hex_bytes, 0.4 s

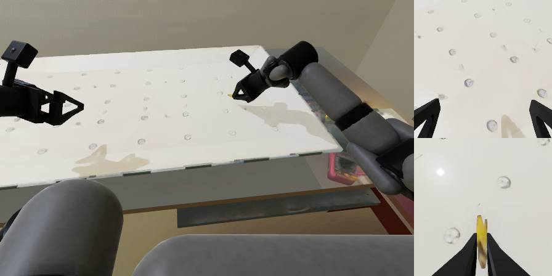R 96 386 568, -52 74 43, 64 -1 77, 10. L -335 286 394, 31 57 76, 92 0 -38, 89. Base. Camera 544, 0 72 70, 100 0 0

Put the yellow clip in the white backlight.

9296FAAAC8FA81D711FFF800800800800800800027800800800
